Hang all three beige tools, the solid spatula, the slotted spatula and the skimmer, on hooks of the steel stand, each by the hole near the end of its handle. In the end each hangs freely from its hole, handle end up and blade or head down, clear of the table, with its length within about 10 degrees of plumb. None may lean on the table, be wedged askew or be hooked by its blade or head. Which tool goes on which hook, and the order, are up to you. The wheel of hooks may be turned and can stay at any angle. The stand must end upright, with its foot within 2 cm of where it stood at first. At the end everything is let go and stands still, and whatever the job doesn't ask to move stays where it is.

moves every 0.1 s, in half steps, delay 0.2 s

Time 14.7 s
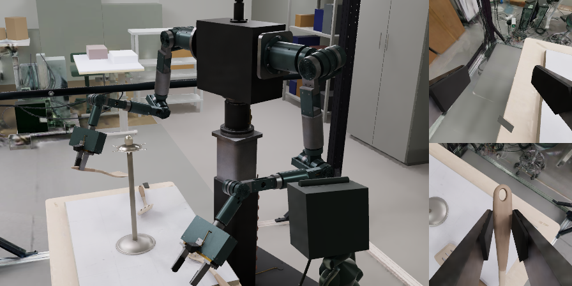C520 R364686693473582449413502548021e441656785 L478702529443567452437501577080e589658613 E500547

R551402431453452516490
R567406436453452511490
R576410443455454508490
R580418454458458502490
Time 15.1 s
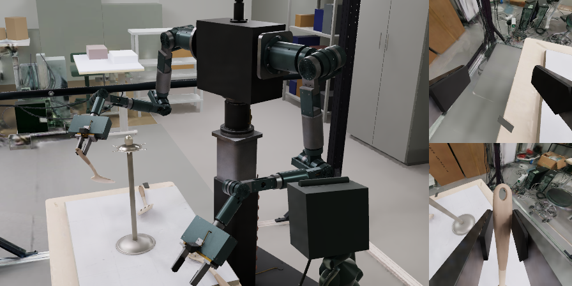C520 R375663677490553416401501512021e442655791 L478702529443567452437501577080e589658613 E500547

R584422460458458497490
R571442470468468498490
R557458474477476497490
R538480482487486497490
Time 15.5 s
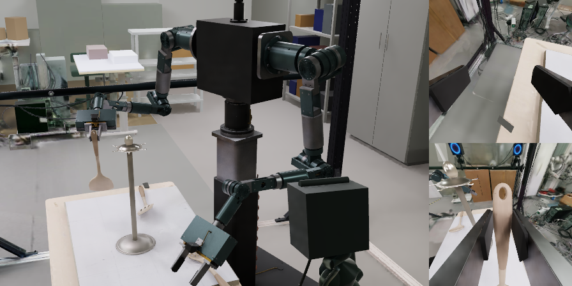C520 R392647668517526405402500482021e442655790 L478702529443567452437501578080e589658613 E500547

R518496487
R509500495
hold
hold
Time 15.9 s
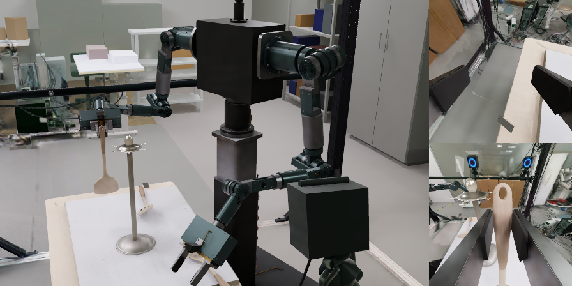C520 R398645665524521405403500476021e443656787 L478702529443567452437501577080e589658613 E500547

hold
R510502500
R520504504
R540510504
R557514505
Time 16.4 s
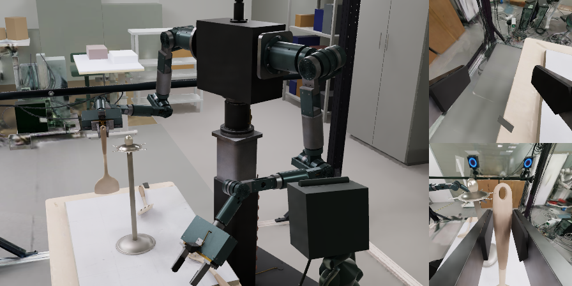C520 R400645665524520405403500476021e446656788 L478702529443567452437501577080e589658613 E500547

R558512498501502498490
R553512491
R538506492
R522504495
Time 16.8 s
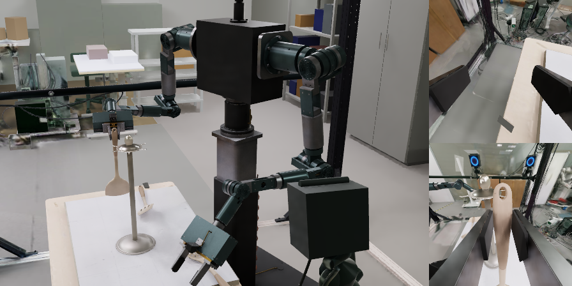C520 R412647665523521405403500477021e454657790 L478702529443567452437501577080e589658613 E500547

R510502498
hold
hold
hold
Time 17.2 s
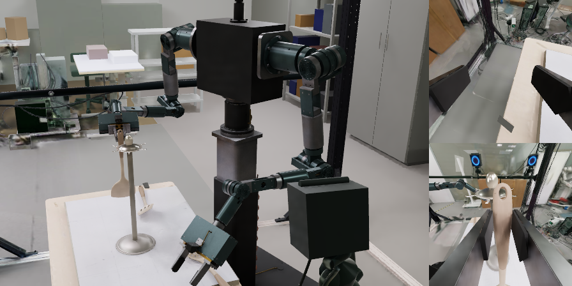C520 R414648664523521405403501477021e457657791 L478702529443567452437501577080e589658613 E500547

R504504498
R508508499499502502490
R519514495
R526520490497500500490
R527520486493500499490
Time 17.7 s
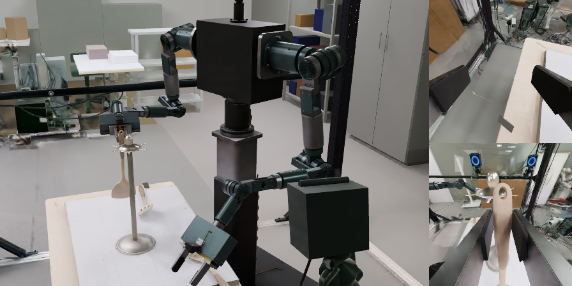C520 R416650664522520405403500478021e460657790 L478702529443567452437501577080e589658613 E500547

R525520482490500497490
R520516478490500497490
R516512477490500497490
R511506480493500497490
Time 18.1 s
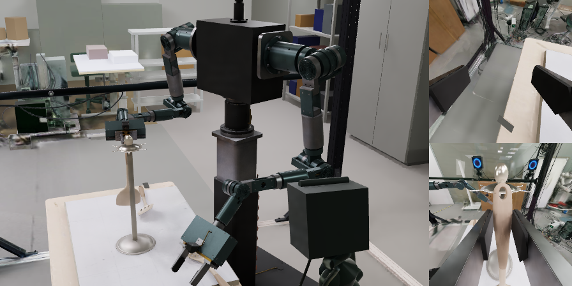C520 R422654660522514403403498477021e466657788 L478702529443567452437501577080e589658613 E500547

R505504484495500496490
R504502485
R503502487497500500490
R501500486496500499490
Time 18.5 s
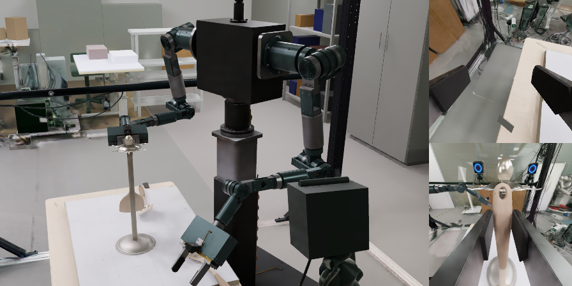C520 R424655656522510403403500477021e469658785 L478702529443567452437501577080e589658613 E500547

R501502486496500499490
R503502487
R503500487496500499490
R502500491
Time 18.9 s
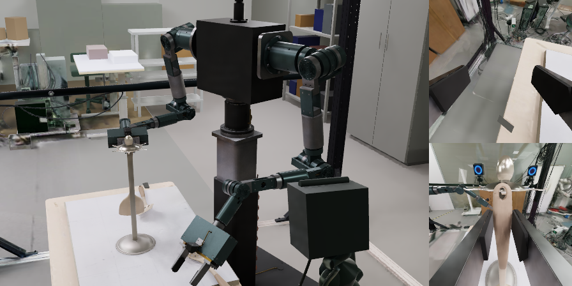C520 R424656653522507403403499477021e470658782 L478702529443567452437501577080e589658613 E500547

R502500494
hold
hold
hold
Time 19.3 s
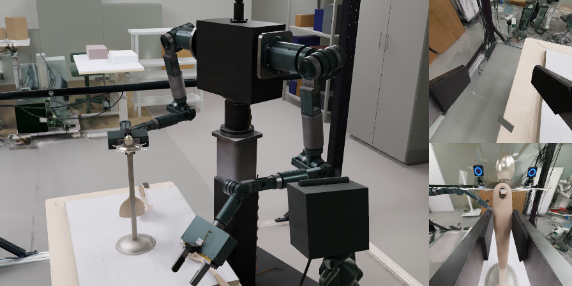C520 R425656652523505403403499477021e470658781 L478702529443567452437501577080e589658613 E500547

hold
R497500500500498500490
R496500499500494500490
R491500498500486500490
R488500498500480500490
R484500495500476500490
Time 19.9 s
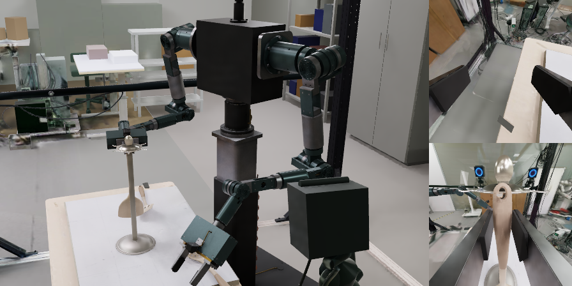C520 R424655651527505404404499473021e465658779 L478702529443567452437501577080e589658613 E500547

R482500493500470500490
R481500492500468500490
R479498491499468502490
R480496489499466502490
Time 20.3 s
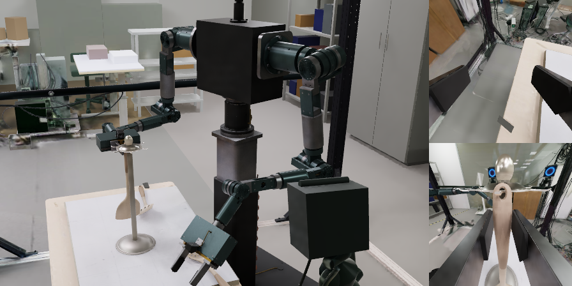C520 R421655650547504412412500452021e448657772 L478702529443567452437501578080e589658613 E500547

R480496487502466501490
R481498485502470501490
R484498485500472500490
R487498487500476500490
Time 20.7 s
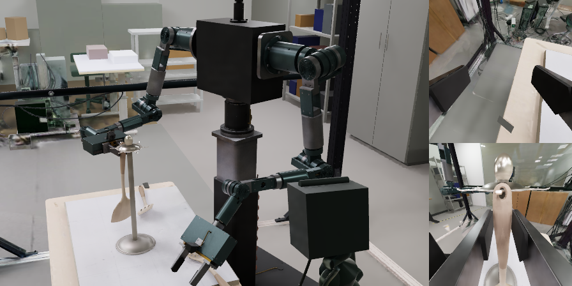C520 R418656648568505427427500432021e430651761 L478702529443567453437501578080e589658613 E500547

R490498490500482500490
R494496495500490500490
R495496496500494500490
hold
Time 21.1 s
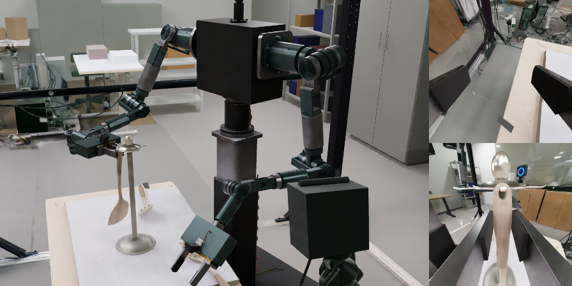C520 R416656646577505437437500423021e421645752 L478702529443567452437501577080e589658613 E500547

hold
hold
hold
R500500500500500500522
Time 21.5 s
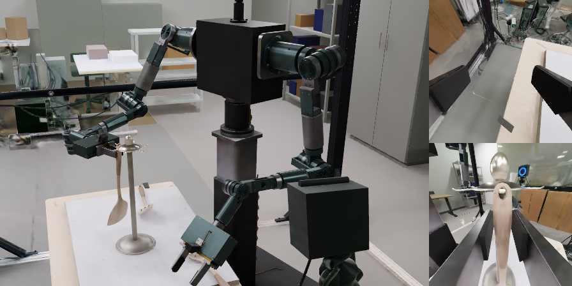C520 R415656646578505438438500422021e419644750 L478702529443567452437501577080e589658613 E500547

R500500500500500500522
R500500500500500500512
hold
hold
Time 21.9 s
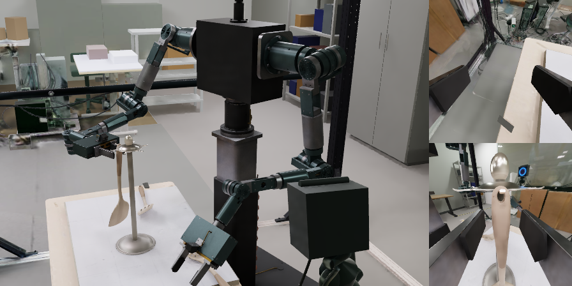C520 R416656646578505438438500422042e419644750 L478702529443567452437501577080e589658613 E500547

hold
R493500505
R487498510
R475496521
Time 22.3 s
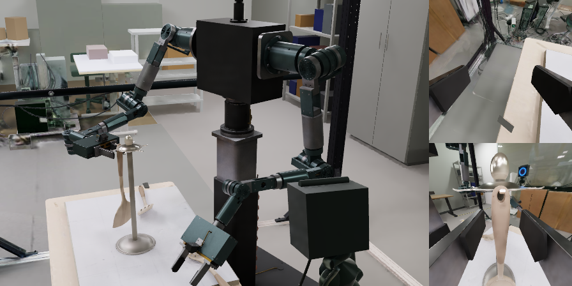C520 R416655646579505438438500421042e419644750 L478702529443567452437501577080e589658613 E500547

R463496530
R452496544500512500500
R444492557500524500500
R451496563500528500500
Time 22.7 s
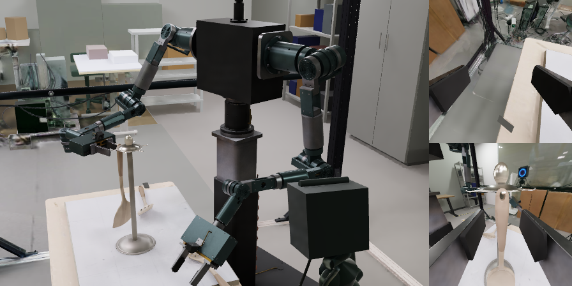C520 R408653652577504436436499423042e418644755 L478702529443567452437501577080e590658613 E500547

R458498561500528500500
R473502543500520500500
R484500526500514500500
R493500512501508498500
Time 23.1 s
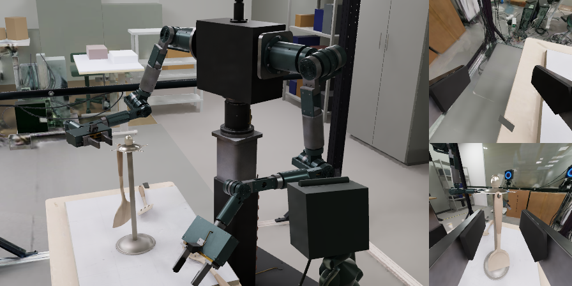C520 R399653664563504423423499437042e422649767 L479702528443567452436501577080e590658613 E500547

R499502504
hold
hold
B497498494
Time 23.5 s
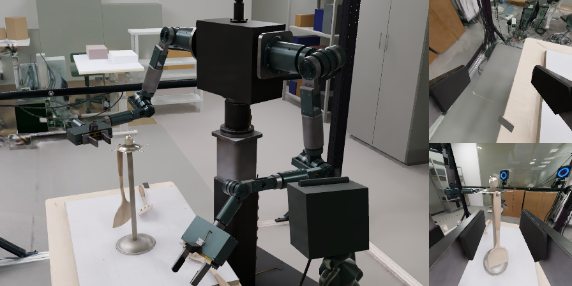C520 R398652665560504420420500440042e425651772 L478702529443567452437501577080e589658613 E500547

B493496489
B488494484
B485493482
B483493480
B482493480
B482492480
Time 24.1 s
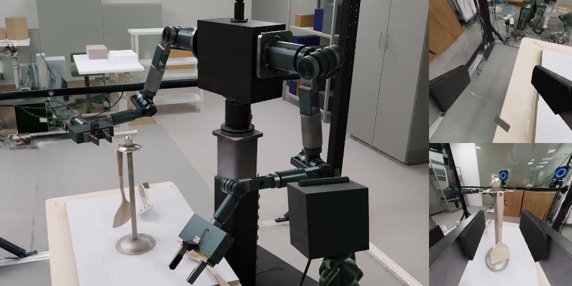C520 R398652672558504419419500442042e428651777 L475702533441567454439501579080e588658615 E500547

B482492480
B483492480
B483492480
B483493480
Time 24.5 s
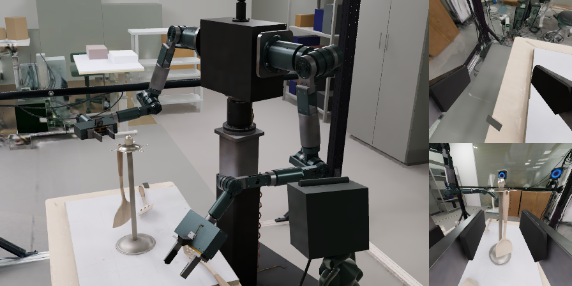C520 R399652682555504417416500445042e433651785 L470702540440567456442501581080e587658617 E500547

B483493480
B483493481
B483492481
B482492481
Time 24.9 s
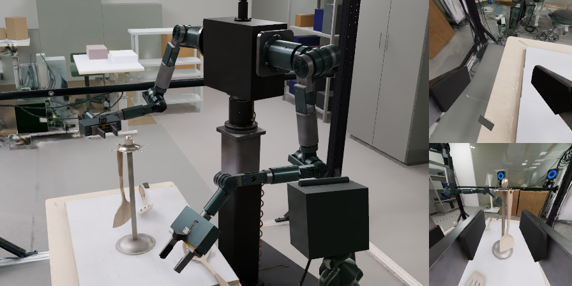C520 R400652691552504414414500448042e438651793 L466702547438567459445501584080e586658619 E500547

B482492480
B482492480
B483492480
B483493480
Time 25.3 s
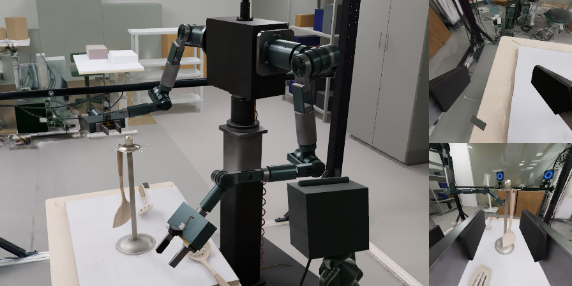C520 R402652700548504413413500452042e444651801 L462702554437567461448501586080e584658622 E500547

B483493480
B483493480
B483492480
B483492480
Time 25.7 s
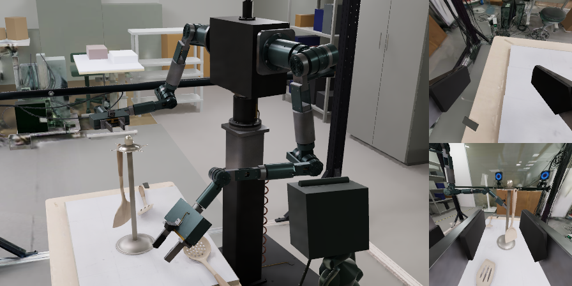C520 R404652710545504411411500455042e449651808 L458702561435567463452501587080e583658624 E500547

B483492480
B482492480
B487494486
B491496492
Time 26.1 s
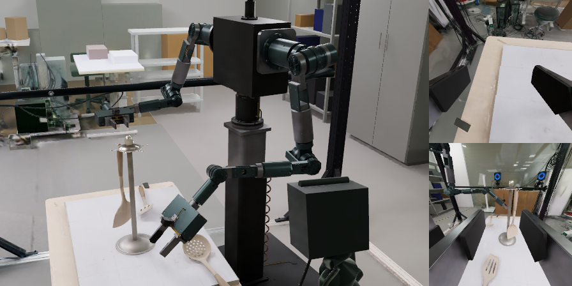C520 R406652719542504409409500458042e455651815 L455702568434567466455501589080e582658626 E500547

hold
hold
hold
hold
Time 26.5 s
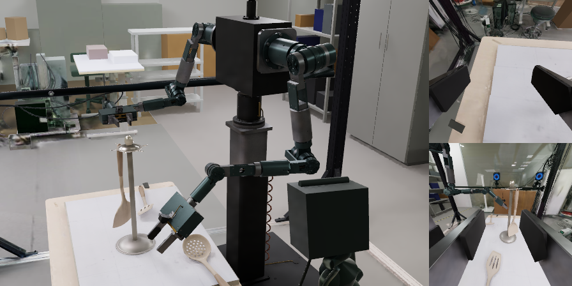C520 R408652723540504408408500460042e458651819 L453702571433567467457501590080e582658627 E500547

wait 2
R500500513505500503500
R501498525511500505500
R504520544527500513500
R507540561542500520500
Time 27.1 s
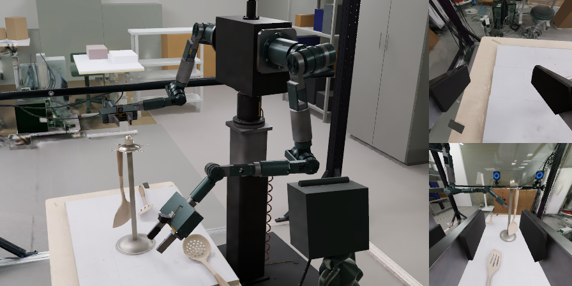C520 R408652726540508409408500460042e458650824 L453702571433567467457501590080e581658627 E500547

R505570569551500522500
R506594571559500526500
R464586552553524519500
R420576533547548513500
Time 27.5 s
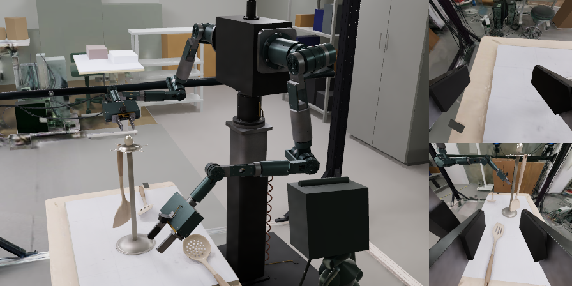C520 R409666740534548419408499460042e458647836 L453702571433567467457501590080e581658627 E500547

R414566537542556509500
R420558542538558505500
R432554554537560497500
R441548563534562494500
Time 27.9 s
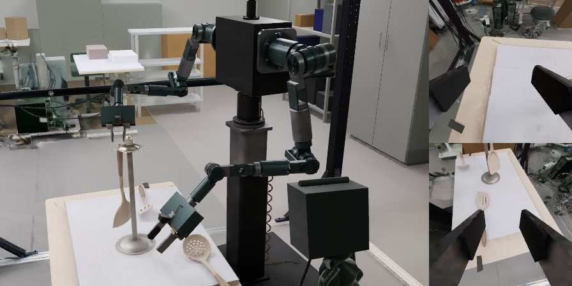C520 R391682748499575434400500502042e460646843 L453702571433567467457501590080e581658627 E500547

R459542567530562492500
R476538568527564489500
R495536566525566485500
R509534564521566483500
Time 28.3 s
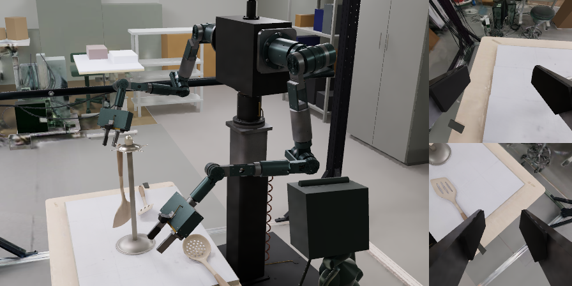C520 R380692764478590462413500550042e462647843 L453702571433567467457501590080e581658627 E500547

R526532557518566480500
R539528547515568478500
R552526531510568478500
R559526521508570479500
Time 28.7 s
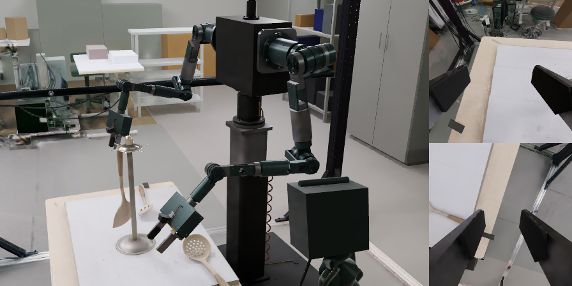C520 R386699777479597488451500587042e467651836 L453702571433567467457501590080e581658627 E500547

R566524505504570478500
R569522490500568478500
R567524474496570480500
R564524462495570482500
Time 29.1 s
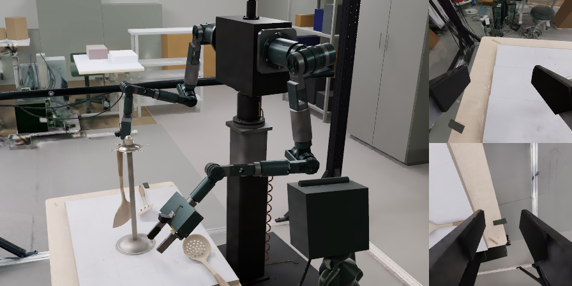C520 R399705780493600500504500600042e474655824 L453702571433567467457501590080e581658627 E500547

R555526453495570487500e542510429
R544528445494570490500e545506428
R530532446496570494500
R519534447499570497500
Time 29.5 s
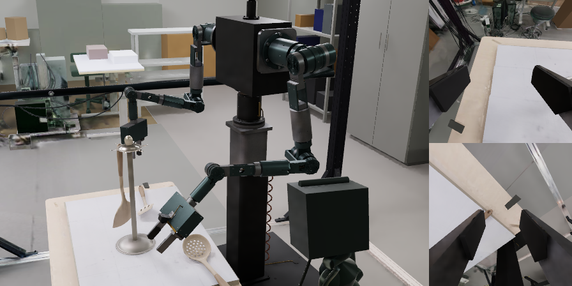C520 R411710771503600497556501583042e483658808 L453702571433567467457501590080e581658627 E500547

R517538446498566499500
R516544443498564499500
R514542447498550499500
R511538452498536499500e508494479
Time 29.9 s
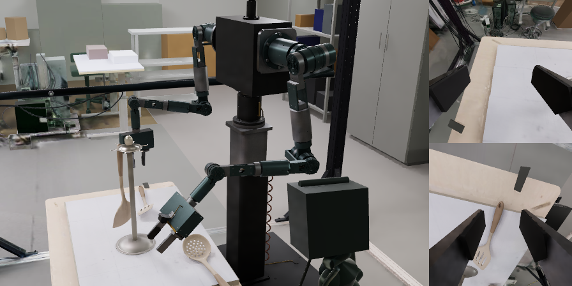C520 R414719759501600496590501543042e491657794 L453702571433567467457501590080e581658627 E500547

R506528468498520499500e492502507
R501518483
R501508494
hold
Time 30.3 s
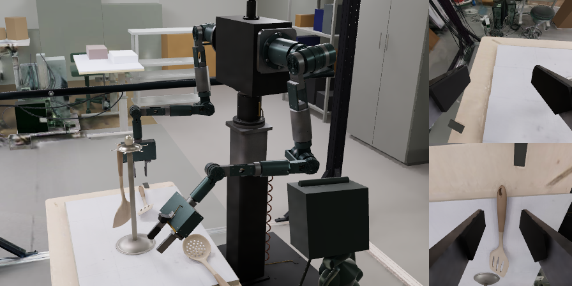C520 R416725752501600495596500527042e493656790 L453702571433567467457501590080e581658627 E500547

hold
hold
R500512500
R501526498
R505552498496504498500
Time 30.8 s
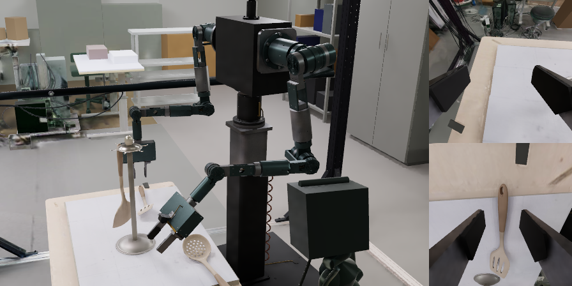C520 R415726752501600494596501527042e493656790 L453702571433567467457501590080e581658627 E500547

R506572496495506497500e491506524
R504562500e485506528
R502550505
R501530503
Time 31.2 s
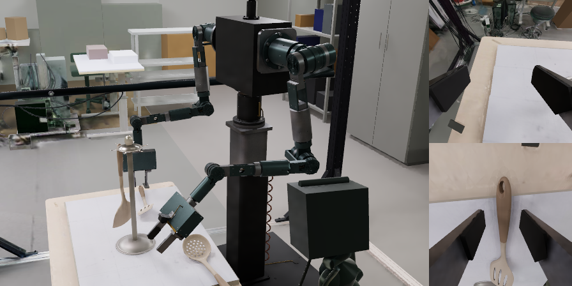C520 R417739752502600492597500524042e492656792 L453702571433567467457501590080e581658627 E500547

R502514501
R500506500
Re495502511
Re495502511
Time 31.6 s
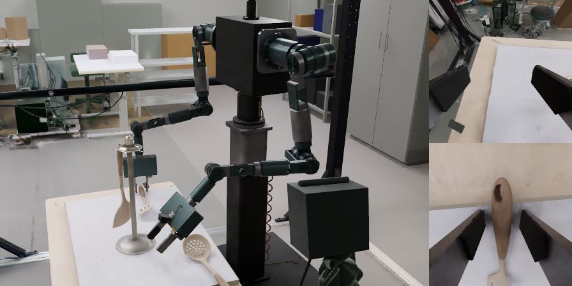C520 R417743751502600492597500524042e491657794 L453702571433567467457501590080e581658627 E500547

hold
hold
hold
R500500500500500500460
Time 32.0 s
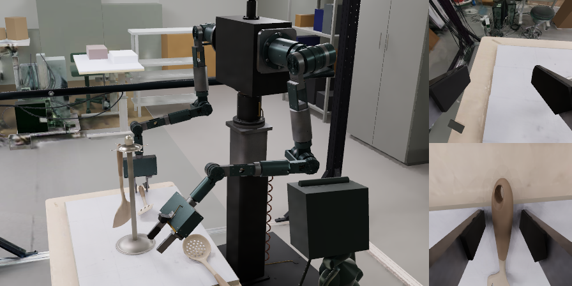C520 R417743751502600492597500524042e490657795 L453702571433567467457501590080e581658627 E500547

R500500500500500500460
R500500500500500500479
R500500500500500500479
R500500500500500500479
